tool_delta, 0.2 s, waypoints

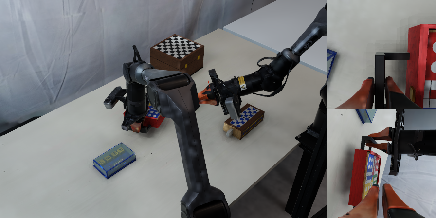R 103 717 930, -93 37 3, -37 -93 2, 0. L -87 816 915, -3 100 5, 41 -3 91, 10. Camera 870, 0 63 78, 100 0 0

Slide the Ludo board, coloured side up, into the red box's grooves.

R497497500502500500500 L537519511501512515490
